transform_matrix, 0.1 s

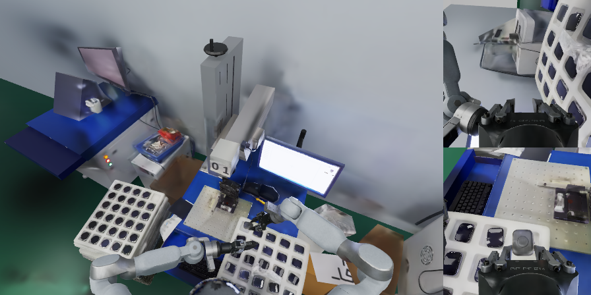R 507 -131 100, 9 55 -83, 99 -17 0, 40. L 384 -143 158, 21 -96 -17, -3 17 -99, 32. Camera -40 -18 1295, 68 4 -73, 5 -100 -1
right matrix: 0.138 0.986 0.095 0.507 0.821 -0.168 0.546 -0.131 0.555 0.002 -0.832 0.100; gripper: 0.040
left matrix: -0.978 -0.031 0.205 0.384 -0.207 0.165 -0.964 -0.143 -0.004 -0.986 -0.168 0.158; gripper: 0.032

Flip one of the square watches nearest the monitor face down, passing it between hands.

right matrix: 0.168 0.980 0.111 0.511 0.819 -0.201 0.538 -0.123 0.549 0.001 -0.836 0.095; gripper: 0.000
left matrix: -0.979 -0.034 0.203 0.384 -0.206 0.166 -0.964 -0.143 -0.001 -0.986 -0.170 0.158; gripper: 0.033
